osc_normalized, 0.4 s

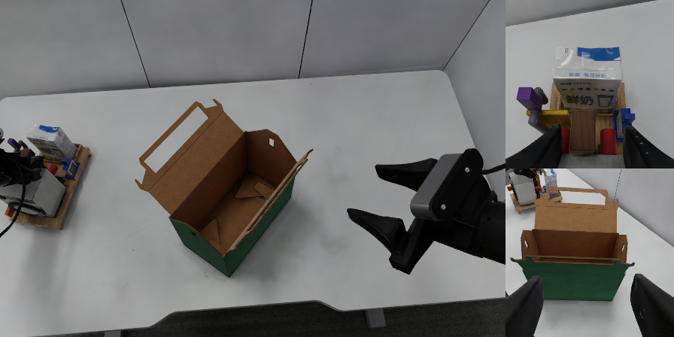R 192 -168 404, 57 65 -51, 78 -63 6, 60. L 410 418 143, 65 -16 -74, -22 -97 1, 42. Camera 12 -15 845, 45 -2 -89, -5 -100 0

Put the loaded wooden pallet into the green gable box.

[0.000, 0.000, 0.000, 0.000, 0.000, 0.000, -0.21, 0.025, -0.006, -0.032, 0.000, 0.000, 0.000, 0.15]
